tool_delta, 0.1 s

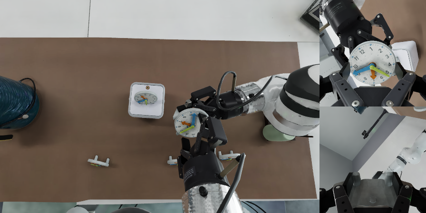R 66 423 22, -96 -2 -30, 22 64 -74, 69. L 91 391 0, 4 75 66, -38 62 -68, 85. Camera 765, 1 99 14, 100 -1 0

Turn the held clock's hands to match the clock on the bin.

R500500500500500500479 L500499497501499499499
